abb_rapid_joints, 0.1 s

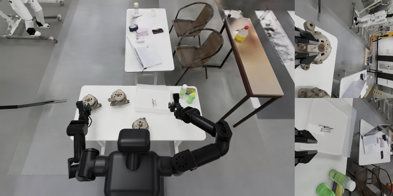R joints -87 -70 110 -112 -104 15 -34, 524 -285 211, 70 10 -71, 15 -99 0, 18. L joints 4 23 17 -117 34 53 13, 516 424 204, 86 17 -47, 19 -98 -1, 19. Camera -107 -46 1430, 49 -3 -87, -1 -100 3
T_ROB_R: MoveAbsJ [-87.2,-69.8,109.6,-112.2,-103.7,15.4,-33.5], vmax, fine, tool0;
T_ROB_R: g_MoveTo 17.8;
T_ROB_L: MoveAbsJ [3.5,23.0,16.8,-116.9,33.5,52.8,13.2], vmax, fine, tool0;
T_ROB_L: g_MoveTo 19.0;

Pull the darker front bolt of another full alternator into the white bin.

T_ROB_R: MoveAbsJ [-87.3,-69.9,109.4,-112.4,-103.7,15.5,-33.5], vmax, fine, tool0;
T_ROB_R: g_MoveTo 18.5;
T_ROB_L: g_MoveTo 19.3;
